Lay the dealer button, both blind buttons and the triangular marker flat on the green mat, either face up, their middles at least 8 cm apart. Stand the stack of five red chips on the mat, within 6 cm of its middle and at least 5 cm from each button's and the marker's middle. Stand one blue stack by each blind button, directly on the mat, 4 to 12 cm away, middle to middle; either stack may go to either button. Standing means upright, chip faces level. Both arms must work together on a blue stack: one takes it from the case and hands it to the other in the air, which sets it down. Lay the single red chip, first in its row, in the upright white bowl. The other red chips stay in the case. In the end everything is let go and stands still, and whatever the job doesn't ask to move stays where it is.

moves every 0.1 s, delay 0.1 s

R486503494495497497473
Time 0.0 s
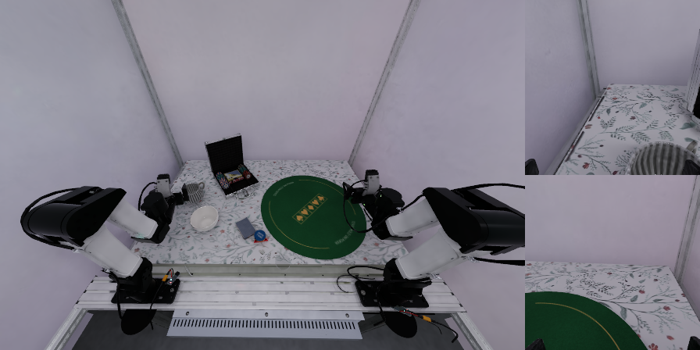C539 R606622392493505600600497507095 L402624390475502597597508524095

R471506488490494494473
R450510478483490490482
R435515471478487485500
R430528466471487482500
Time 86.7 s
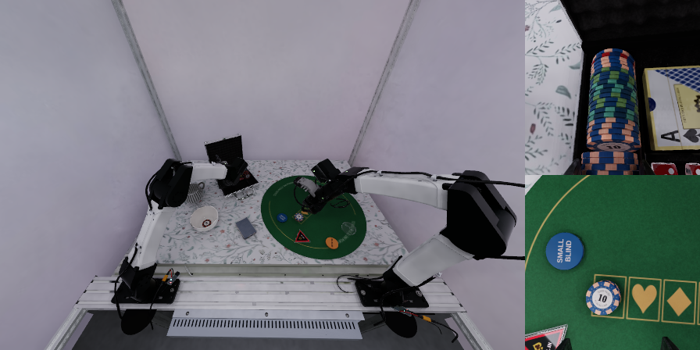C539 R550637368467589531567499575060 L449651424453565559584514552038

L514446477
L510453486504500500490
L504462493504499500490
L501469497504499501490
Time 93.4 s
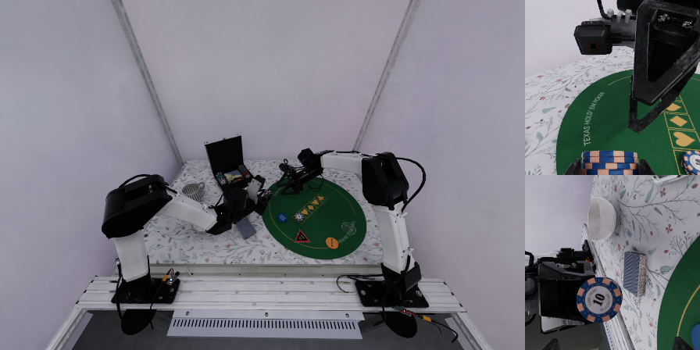C539 R519626380413540470532590528075 L510624376564516575576499435038

R474494498506501502500
R480491502506502502500
R483491502506502502500
R489491502505502502500
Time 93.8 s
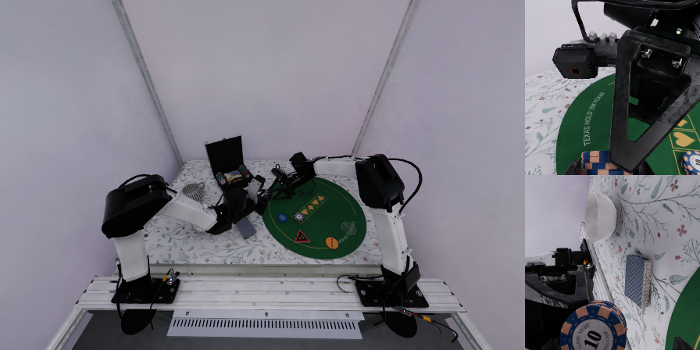C539 R511630377414540470532590529075 L510624376564516575576499435038

R492489501505501502500
R494488502505501501500
R496486502505500501500
R497486502505500501500
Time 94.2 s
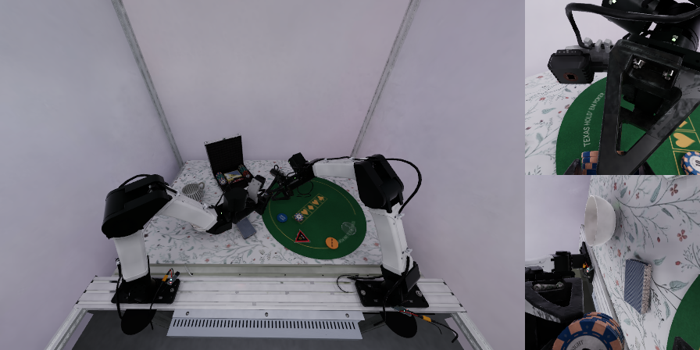C539 R510631377413540471532590529075 L511624376564516575576499435038

R497486501505500502500
R497486501504500502500
R497487501504500502500
R498489501503500501500
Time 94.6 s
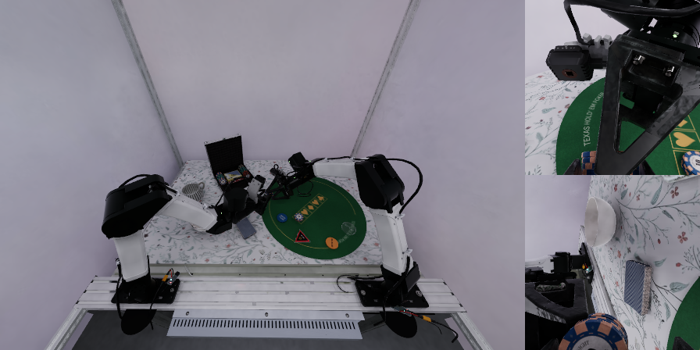C539 R509629377413541471532590530075 L511624376564516575576499435038

R499494502
R499498502
hold
hold
